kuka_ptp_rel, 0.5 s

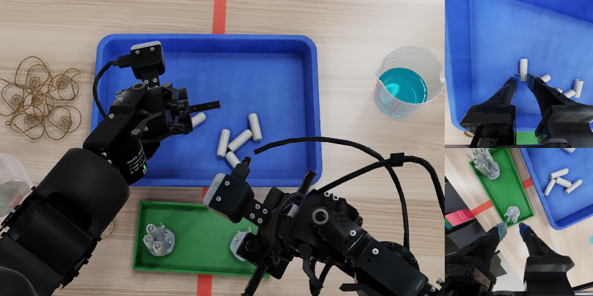R joints 22 41 -59 104 36 12 -61, 211 -72 95, 13 28 -95, 91 -42 0, 22. L joints -44 4 38 19 -47 24 34, 394 66 19, 35 -2 -94, 22 -97 11, 12. Camera 53 -39 900, 32 2 -95, 7 -100 0

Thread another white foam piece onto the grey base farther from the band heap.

R: PTP_REL {A1 -0.03, A2 0.01, A3 -0.01, A4 0.01, A5 0.00, A6 0.10, A7 0.15}
R: GRIP(21.1)
L: PTP_REL {A1 4.38, A2 -4.85, A3 1.75, A4 16.51, A5 1.57, A6 6.86, A7 7.65}
L: GRIP(7.8)
